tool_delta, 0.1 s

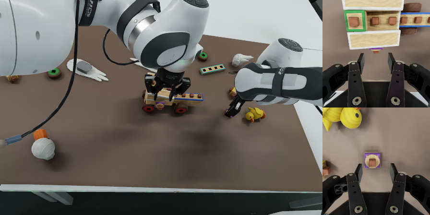R 395 672 440, -4 100 -1, -52 -3 -85, 53. L 100 565 396, 0 100 -1, 100 0 3, 48. Camera 714, 14 84 53, 99 -16 0

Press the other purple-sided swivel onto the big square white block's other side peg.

R504493506503503500499 L499499498500500501499
